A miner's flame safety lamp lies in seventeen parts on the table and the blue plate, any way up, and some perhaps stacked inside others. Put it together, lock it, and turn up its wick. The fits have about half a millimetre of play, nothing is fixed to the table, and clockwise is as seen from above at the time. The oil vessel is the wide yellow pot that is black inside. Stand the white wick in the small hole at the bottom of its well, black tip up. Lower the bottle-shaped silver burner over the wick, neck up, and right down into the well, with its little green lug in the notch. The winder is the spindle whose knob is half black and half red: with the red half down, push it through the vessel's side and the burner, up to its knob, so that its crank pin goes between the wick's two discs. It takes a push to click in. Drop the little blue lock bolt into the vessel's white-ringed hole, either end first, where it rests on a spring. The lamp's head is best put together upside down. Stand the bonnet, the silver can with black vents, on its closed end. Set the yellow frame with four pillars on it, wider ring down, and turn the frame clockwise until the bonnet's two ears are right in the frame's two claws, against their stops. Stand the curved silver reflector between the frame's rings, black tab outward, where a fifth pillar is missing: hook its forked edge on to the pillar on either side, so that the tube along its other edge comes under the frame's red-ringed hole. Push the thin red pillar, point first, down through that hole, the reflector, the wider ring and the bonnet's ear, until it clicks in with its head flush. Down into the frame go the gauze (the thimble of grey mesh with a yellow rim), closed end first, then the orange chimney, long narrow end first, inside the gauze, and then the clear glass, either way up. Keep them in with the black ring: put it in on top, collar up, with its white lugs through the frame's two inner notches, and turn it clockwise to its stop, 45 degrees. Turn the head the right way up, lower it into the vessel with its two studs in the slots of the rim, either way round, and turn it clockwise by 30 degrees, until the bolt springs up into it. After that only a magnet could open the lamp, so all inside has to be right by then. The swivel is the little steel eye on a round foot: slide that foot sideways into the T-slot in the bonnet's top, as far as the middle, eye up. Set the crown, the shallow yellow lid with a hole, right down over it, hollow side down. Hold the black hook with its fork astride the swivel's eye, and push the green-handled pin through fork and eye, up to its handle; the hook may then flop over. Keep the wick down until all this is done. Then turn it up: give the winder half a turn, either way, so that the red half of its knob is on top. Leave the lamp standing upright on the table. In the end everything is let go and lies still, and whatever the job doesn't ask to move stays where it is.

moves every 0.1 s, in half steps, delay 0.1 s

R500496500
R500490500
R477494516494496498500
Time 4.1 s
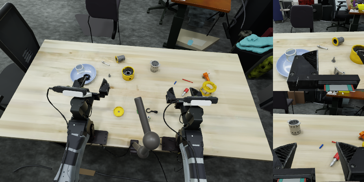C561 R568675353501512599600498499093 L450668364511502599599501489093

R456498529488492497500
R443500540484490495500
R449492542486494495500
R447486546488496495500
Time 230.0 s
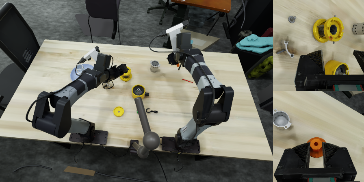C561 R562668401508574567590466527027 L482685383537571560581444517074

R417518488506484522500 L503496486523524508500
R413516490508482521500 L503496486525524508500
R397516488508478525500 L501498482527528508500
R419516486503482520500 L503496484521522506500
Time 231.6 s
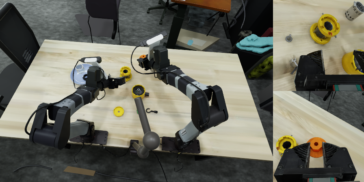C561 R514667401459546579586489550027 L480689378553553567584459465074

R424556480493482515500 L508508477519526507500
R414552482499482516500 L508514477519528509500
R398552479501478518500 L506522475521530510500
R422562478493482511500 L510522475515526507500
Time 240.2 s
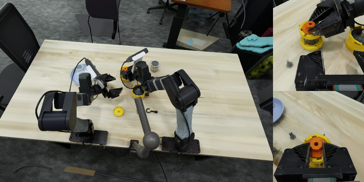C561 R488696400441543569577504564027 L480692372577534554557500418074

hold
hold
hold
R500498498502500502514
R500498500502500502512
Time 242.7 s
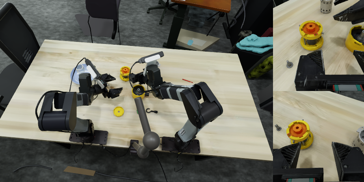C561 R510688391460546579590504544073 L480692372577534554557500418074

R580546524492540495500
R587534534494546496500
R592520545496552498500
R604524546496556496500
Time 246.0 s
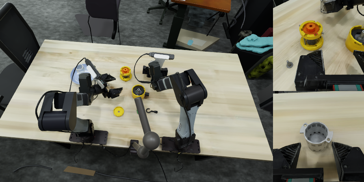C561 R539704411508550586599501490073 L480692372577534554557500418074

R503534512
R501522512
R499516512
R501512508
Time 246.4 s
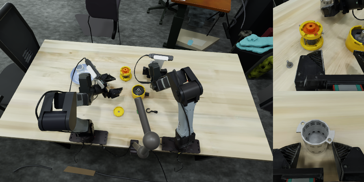C561 R539710413509551586599500490073 L480692372577534554557500418074

R500512506
R500514506
R501516508
R501518508
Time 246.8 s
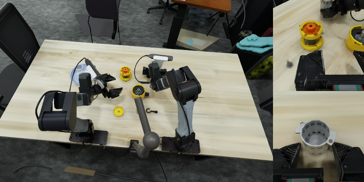C561 R539712415508550586599501490073 L480692372577534554557500418074

R502512504
R500506502
hold
hold
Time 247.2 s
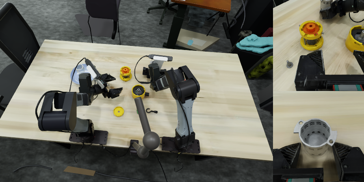C561 R539713415509551586599500490073 L480692372577534554557500418074

hold
R500502498500500498492
R500502498500500498492
R500502498500500498484
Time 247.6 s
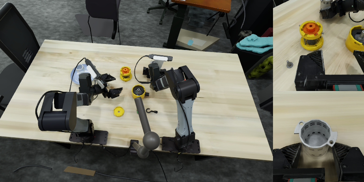C561 R539713416508550586599500490068 L480692372577534554557500418074

R500502498500500500484
R500502498500500500484
R500502498500500500484
R500502498500500500492
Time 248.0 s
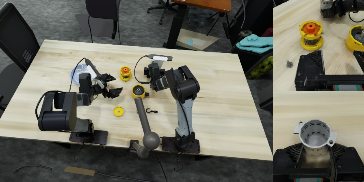C561 R539713416508550586600500490056 L480692372577534554557500418074

R503496490500500500492
R507490481498500500492
R505468480498494500490
R502448476498486498490
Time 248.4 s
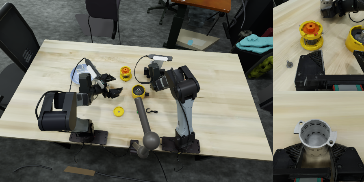C561 R539713415508551586600500490056 L480692372577534554557500418074

R494442476502470500490
R487438483506458502490
R479442484508448501490
R470448480508442501490
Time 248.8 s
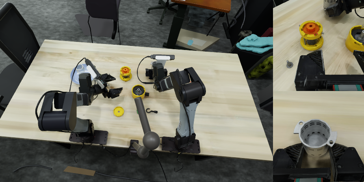C561 R540711412498554584600499503056 L480692372577534554557500418074

R464450477508438501490
R462450473506436502490
R459432483512434501490
R455416493516434503490
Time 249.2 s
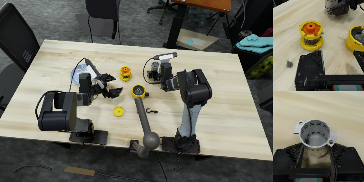C561 R539709409477555580596500528056 L480692372577534554557500418074

R455416491518434503490
R455414491520432505490
R457434483516432505490
R458458479510432505490
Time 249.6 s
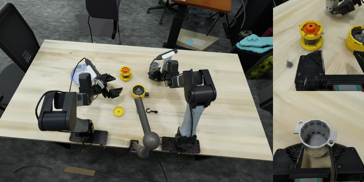C561 R536707407455556570584502554056 L480692372577534554557500418074

R458464477510432505490
R460472477512432505490
R462478473513432507490
R464476473515432507490
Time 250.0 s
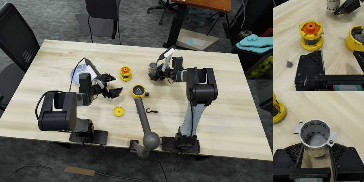C561 R533706404436557552565505575056 L480692372577534554557500418074

R466472476517432509490
R466470478521434510490
R469468482523434512490
R470470480523436512490
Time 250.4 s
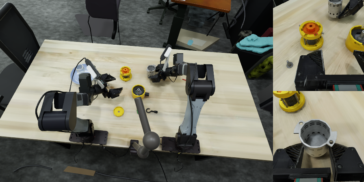C561 R530708399423558528540510591056 L480692372577534554557500418074

R467470482525436514490
R463470483527436516490
R469478488527442516490
R477486494529446516490
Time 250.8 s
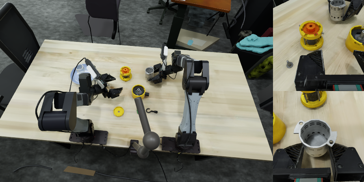C561 R528709395417556502511513599056 L480692372577534554557500418074

R480496499527464516490
R480502505525478516490
R482498501515488515490
R482492501509494513490
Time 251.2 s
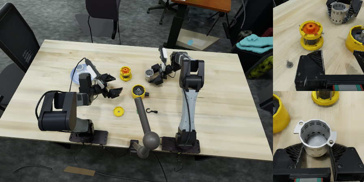C561 R527712394417555491493505600056 L480692372577534554557500418074

R480492503505496514490
R482492499501498512490
R482498501501500512490
R484502501501500510490
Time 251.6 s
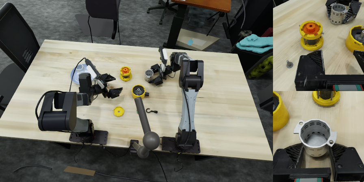C561 R527713395416553492491501600056 L480692372577534554557500418074

R486502497499500508490
R485502491495500508490
R487502491494500506490
R487502489494498506490
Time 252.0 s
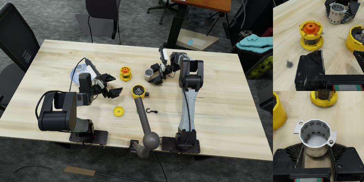C561 R527713396415553493491499600056 L480692372577534554557500418074

R487502489494498506490
R487502491494498506490
R489502493496500504490
R491502493
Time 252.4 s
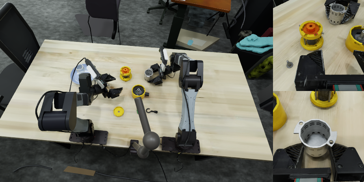C561 R526713396414551493492499600056 L480692372577534554557500418074

R493502492
R493502490
R495500492
R498500494
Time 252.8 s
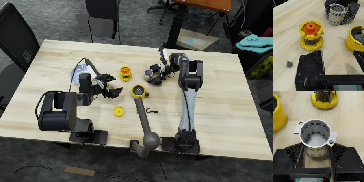C561 R525713395414550492491500600056 L480692372577534554557500418074

hold
hold
hold
hold
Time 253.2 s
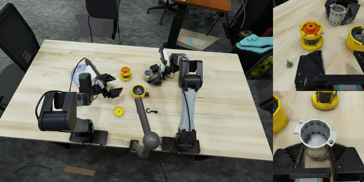C561 R525713395413549492491500600056 L480692372577534554557500418074

R502502500500500496524
R502502500500498496524
R502498502500500498515
R507496508
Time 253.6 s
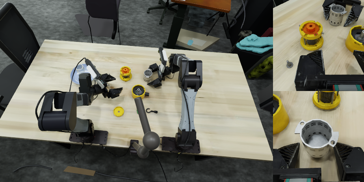C561 R524714394413549491491501600078 L480692372577534554557500418074

R505498508
R505498508
R505496508
R505498508
R504498506
R502496504
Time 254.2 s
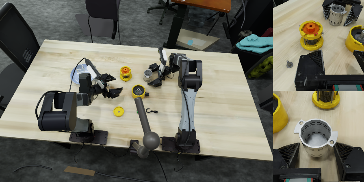C561 R525714395414550492491500600078 L480692372577534554557500418074

R502496502
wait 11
R505476516508502505500 L503478512506498500500
R510454529515504507500 L506456522514498501500
R518450529513506507500 L511438541505488510515
R526454520509506507500 L518424557491480517515
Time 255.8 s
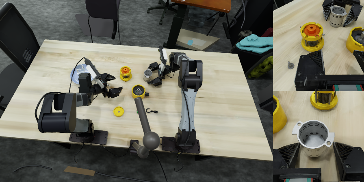C561 R525712396414550493491499600078 L481690372577534555558501418078

R523464512506504506500 L510434555495480514508
R520462503504500502500 L501450566493474517500
R519462489500496500500 L501480564478470522500
R518470493 L509482573472466526500
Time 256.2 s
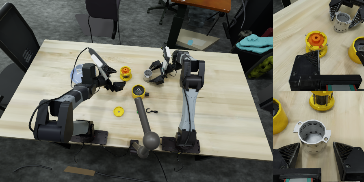C561 R528708396413548493493503600078 L484683378570545556563499422089

R516480501510498497500 L509476588474462530500
R512488505510498497500 L502484580480464528500
R510488503508498497500 L495492571486466523500
R510488505508500497500 L494500559488470521500
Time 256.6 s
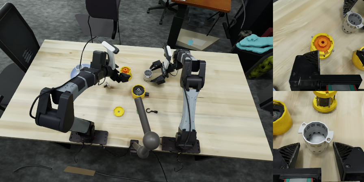C561 R529706395413548491492503600078 L488681388555563555572497431089

R510490505508500497500 L498502554487472519500
R508490505506500498500 L497510546491478515500
R506490504506500498500 L495518536493484511500
R502490504 L494526525493488509500
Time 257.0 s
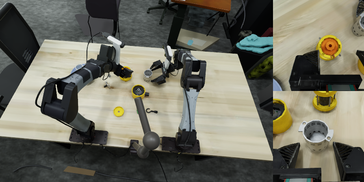C561 R530706395413549491491502600078 L488683394543571555579499439089

R500490504 L497522518494492506500
R500494500 L501516516496492504500
L503510516498494502500
L503512518498494502500
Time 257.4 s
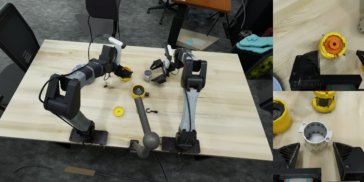C561 R530704396413549492491500600078 L487688395539575554581499442089

L503512518498496502500
L503510518
L505502518
L503496518
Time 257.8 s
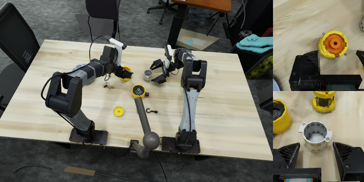C561 R530704396413549492491500600078 L487690395538576552582498442089

L503494516
L503494516
L503494516
L503494516
L503494514
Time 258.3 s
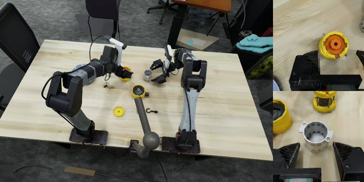C561 R530705395413549492491500600078 L487691396538576552582498443089

L503494510
L502496504
hold
hold
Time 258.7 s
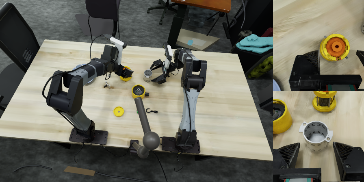C561 R530705395413549492491500600078 L487690397537576553582499443089

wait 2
L497516490496500502500
L495530480492500505500
L499542490492500503500
L502550496494498502500
L502554496492498503500
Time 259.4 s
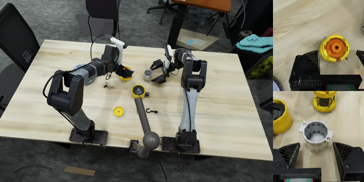C561 R530705395413549492491500600078 L488691398537575554582500443089

L501552492492500503500
L499548490492500503500
L497544490494500502500
L495538486492500503500
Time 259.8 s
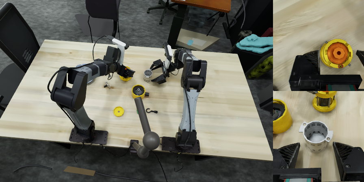C561 R530705395413549492491500600078 L490694401538575555583500444089

L495540484492500503500
L497542486492500503500
L497542488494500502500
L497542486492500503500
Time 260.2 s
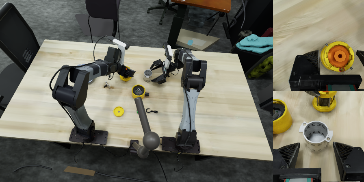C561 R530705395413549492491500600078 L491696402538574555582500443089

L493538482492500503500
L492534479492500503500
L492530479492500503500
L490532477490500505500
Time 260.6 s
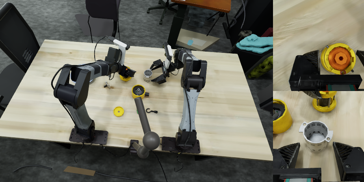C561 R530705395413549492491500600078 L491697403538574556582500443089

L490532477490500505500
L493526480492500503500
L495518486
L497510492
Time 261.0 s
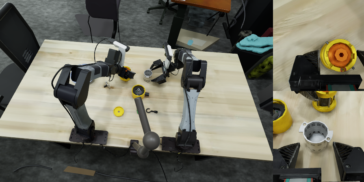C561 R530705395413549492491500600078 L490700401537576554583500444089

L498504496
L498502496
L500502498
hold
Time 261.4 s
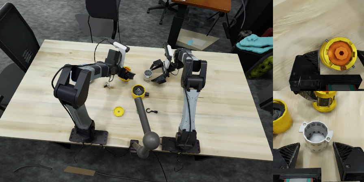C561 R530705395413549492491500600078 L490701400537576553583499444089

L500500500500500500460
L500500500500500500460
L500500500500500500460
L500500500500500500460
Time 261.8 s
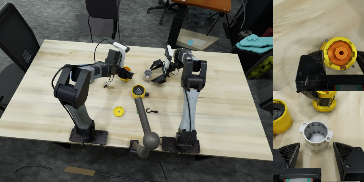C561 R530705395413549492491500600078 L490701400537576553583499444072

L500500500500500500460
hold
R498502494496502502500 L503472512508500497490
R495506488492502505500 L508442521514500495490
R493504488490502507500 L508438523516500495490
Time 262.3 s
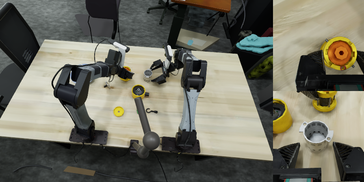C561 R530705395413549492491501600078 L490701400537576553583499444072

R497502492494512506495 L508410521516500495490
R501504492496522506495 L505382518516500495490
R507500485493532509500 L510356521518498493490
R509490483487536513500 L514336531525498490490
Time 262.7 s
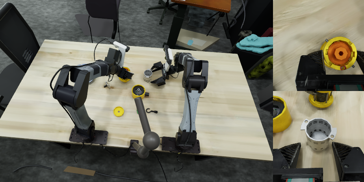C561 R530708394413548499497496600074 L489699398535580549583498444072

R505488484481528513500 L517356535527498490490
R503494484477524516500 L526360526525496488490
R503500486481524515500 L535360517521492488490
R503500484483524515500 L537360517521492488490
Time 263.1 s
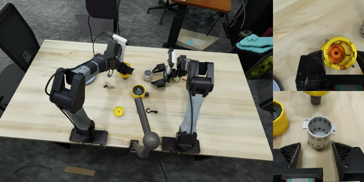C561 R532707392411545512511495599074 L490688398534579551584499445072

R505498484483524517500 L556350524525484486490
R505496484484526521500 L568352523523478486490
R503500484481520519500 L558372522521478486490
R503502480476518522500 L558380522519476485490
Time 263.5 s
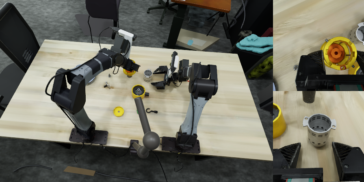C561 R534707391411539524524494597074 L499678397532579552586499449072

R503502484482516521500 L554392520517472485490
R503500484484516521500 L558394520517468485490
R503510480478516522500 L573410517519466483490
R502522478476514522500 L577428516519464483490
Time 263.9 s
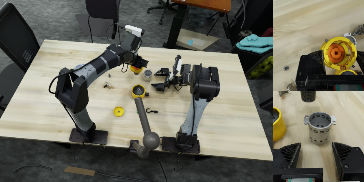C561 R535707390411533532532496595074 L509670395529577557590498457072

R502532474472512524500 L577446514517462483490
R501528482476510524500 L557472514513464485490
R497528486478508522500 L535482517513468487490
R495532486475506520500 L520482521513474489490
